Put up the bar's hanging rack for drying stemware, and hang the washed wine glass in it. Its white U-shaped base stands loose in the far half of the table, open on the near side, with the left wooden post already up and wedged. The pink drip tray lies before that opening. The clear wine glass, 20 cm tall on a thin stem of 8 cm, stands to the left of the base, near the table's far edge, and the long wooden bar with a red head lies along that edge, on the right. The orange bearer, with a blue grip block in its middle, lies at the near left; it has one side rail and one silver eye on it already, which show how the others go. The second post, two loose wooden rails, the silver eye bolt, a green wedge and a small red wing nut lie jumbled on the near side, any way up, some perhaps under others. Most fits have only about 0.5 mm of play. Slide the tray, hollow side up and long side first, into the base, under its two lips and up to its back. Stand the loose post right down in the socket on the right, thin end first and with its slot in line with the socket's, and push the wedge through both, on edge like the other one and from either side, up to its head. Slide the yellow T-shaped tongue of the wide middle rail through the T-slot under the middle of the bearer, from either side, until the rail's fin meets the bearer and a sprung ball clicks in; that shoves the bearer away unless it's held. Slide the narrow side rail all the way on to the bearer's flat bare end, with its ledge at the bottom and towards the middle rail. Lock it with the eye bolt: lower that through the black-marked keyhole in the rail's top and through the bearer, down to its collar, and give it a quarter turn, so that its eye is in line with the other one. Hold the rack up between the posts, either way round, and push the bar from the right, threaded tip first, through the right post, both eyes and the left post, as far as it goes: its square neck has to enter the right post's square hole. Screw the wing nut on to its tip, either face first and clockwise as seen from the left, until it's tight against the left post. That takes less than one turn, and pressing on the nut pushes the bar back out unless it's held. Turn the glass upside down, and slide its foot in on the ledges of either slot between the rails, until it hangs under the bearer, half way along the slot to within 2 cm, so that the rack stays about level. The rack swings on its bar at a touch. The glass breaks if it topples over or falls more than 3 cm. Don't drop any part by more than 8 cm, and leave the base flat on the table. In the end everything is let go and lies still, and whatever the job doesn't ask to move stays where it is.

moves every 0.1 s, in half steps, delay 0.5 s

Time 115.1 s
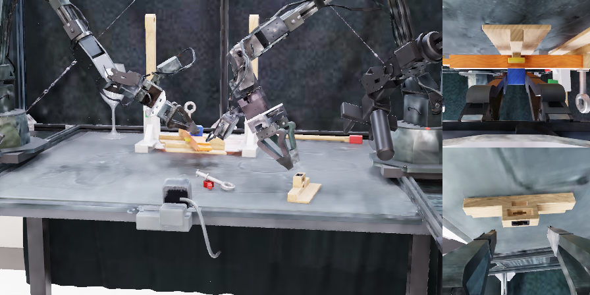C511 R535570553544589486533499594050 L489563611583551520478497598024

R507516497
R508518498
R506516499
R503508499
R500504500
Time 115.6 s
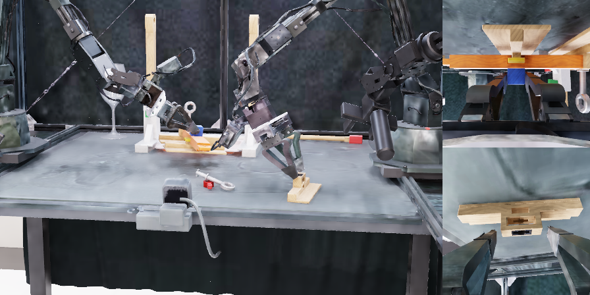C511 R537573552544588486533499594050 L489563611583551520478497598024

hold
hold
hold
hold
hold
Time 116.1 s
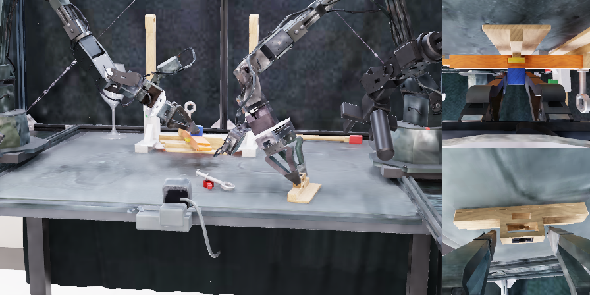C511 R538575552545588485533499594050 L489563611583551520478497598024

hold
R500500500500500500460
R500500500500500500460
R500500500500500500460
R500500500500500500460
R500500500500500500460
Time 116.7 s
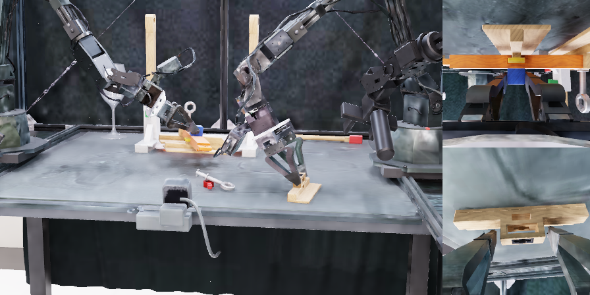C511 R538576552545588485533499595050 L489563611583551520478497598024

R500480500
R499460502
R491444503499486502490
R479436506499472504490
R473438508501462506490
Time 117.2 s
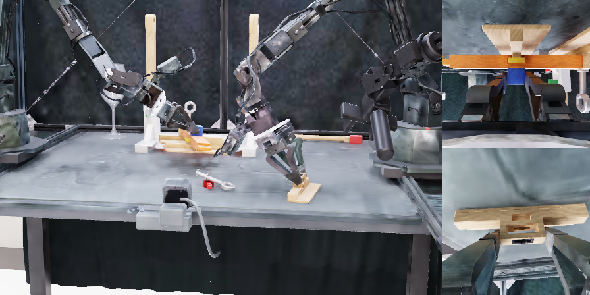C511 R538576552545588485533499595041 L489563611583551520478497598024

R470442509501458506490
R465446513501456506490
R464450514501456506490
R463456516502456504490
R463460516503456502490
